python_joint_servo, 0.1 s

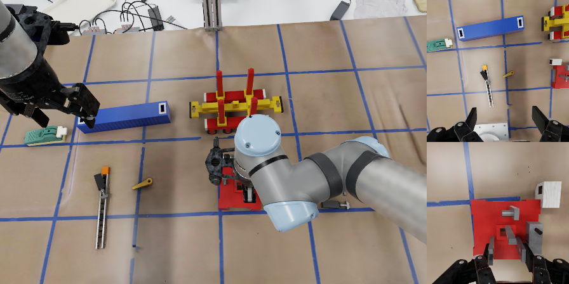R joints 112 -79 124 -136 -90 -65, 378 -80 68, 0 0 -100, 100 -6 0, 53. L joints -88 -83 -96 -95 92 6, 428 268 352, -7 3 -100, -6 -100 -2, 87. Camera 178 -25 797, 41 4 -91, -2 -100 -6
right.servo_j([1.951, -1.384, 2.163, -2.366, -1.574, -1.137])
right.gripper.move(0.053)
left.servo_j([-1.534, -1.445, -1.674, -1.658, 1.610, 0.098])
left.gripper.move(0.087)

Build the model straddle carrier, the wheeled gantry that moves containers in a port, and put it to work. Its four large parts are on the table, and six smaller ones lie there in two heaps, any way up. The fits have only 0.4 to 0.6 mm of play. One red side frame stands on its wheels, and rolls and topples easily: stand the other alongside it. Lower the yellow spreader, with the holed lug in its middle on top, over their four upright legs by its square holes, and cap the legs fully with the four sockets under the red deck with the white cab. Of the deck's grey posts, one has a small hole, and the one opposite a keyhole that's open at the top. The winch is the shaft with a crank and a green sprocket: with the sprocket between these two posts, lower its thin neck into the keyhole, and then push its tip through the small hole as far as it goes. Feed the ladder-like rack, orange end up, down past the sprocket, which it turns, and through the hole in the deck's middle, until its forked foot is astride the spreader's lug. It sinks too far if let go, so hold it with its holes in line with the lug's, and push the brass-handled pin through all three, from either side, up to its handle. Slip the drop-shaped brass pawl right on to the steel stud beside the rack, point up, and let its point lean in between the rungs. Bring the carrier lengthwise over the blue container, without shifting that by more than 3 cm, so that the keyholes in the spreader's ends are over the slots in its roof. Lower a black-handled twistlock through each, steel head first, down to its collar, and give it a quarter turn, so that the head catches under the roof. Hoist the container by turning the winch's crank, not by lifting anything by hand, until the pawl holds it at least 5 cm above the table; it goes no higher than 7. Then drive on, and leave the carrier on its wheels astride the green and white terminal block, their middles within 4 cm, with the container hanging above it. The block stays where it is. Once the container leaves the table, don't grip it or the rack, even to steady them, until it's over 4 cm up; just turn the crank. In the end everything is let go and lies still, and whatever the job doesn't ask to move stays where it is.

right.servo_j([1.947, -1.481, 2.077, -2.187, -1.574, -1.142])
right.gripper.move(0.013)
